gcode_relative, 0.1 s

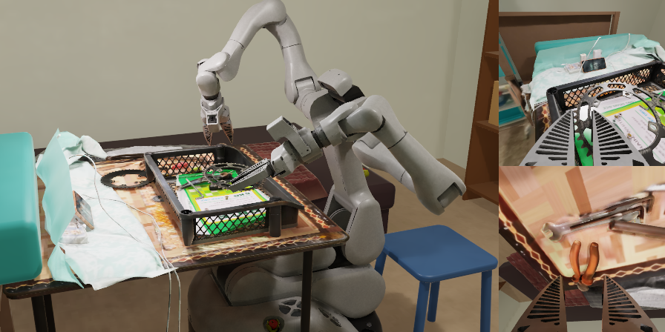R 264 -379 57, -27 -46 -85, 92 -37 -9, 72. L 424 279 150, 78 -33 -53, -39 -92 -1, 30. Camera 879 1625 720, -32 -88 -34, -94 34 0

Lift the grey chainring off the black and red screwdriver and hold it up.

T1 G91 G1 X0.0 Y0.0 Z0.0 A0.0 B0.0 C0.0 S73.3
T2 G91 G1 X-0.9 Y8.0 Z2.5 A0.0 B0.0 C0.0 S0.0
